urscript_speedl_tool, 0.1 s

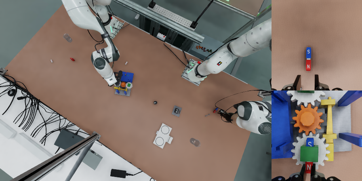R -206 889 254, 3 100 -4, -24 -3 -97, 12. L 729 886 -34, 18 97 18, 72 0 -70, 26. Camera 971, 0 98 19, 100 1 0

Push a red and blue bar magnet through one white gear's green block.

speedl(in_tool([0.011, 0.017, 0.000, 0.21, 0.02, 0.02]), a=5) # right
rq_move(254) # right
speedl(in_tool([0.000, 0.000, 0.000, 0.00, 0.00, 0.00]), a=5) # left
rq_move(181) # left
